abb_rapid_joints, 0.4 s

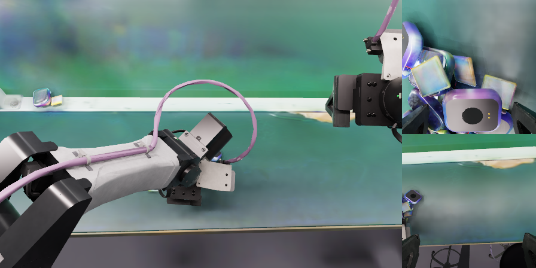R joints -14 73 91 -79 -7 -10, 269 -277 315, 49 0 -87, -3 -100 -1, 90. L joints -47 106 60 -28 -9 51, 277 -24 36, 31 -11 -95, -94 9 -32, 72. Camera -7 2 715, 50 -7 -86, -4 -100 6
T_ROB_R: MoveAbsJ [-14.0,73.1,90.6,-79.3,-6.6,-10.3], vmax, fine, tool0;
T_ROB_R: g_MoveTo 89.6;
T_ROB_L: MoveAbsJ [-46.6,105.6,60.1,-27.6,-8.6,51.0], vmax, fine, tool0;
T_ROB_L: g_MoveTo 72.5;

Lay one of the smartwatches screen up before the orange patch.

T_ROB_L: MoveAbsJ [-46.2,105.7,59.5,-26.9,-8.4,50.6], vmax, fine, tool0;
T_ROB_L: g_MoveTo 71.8;
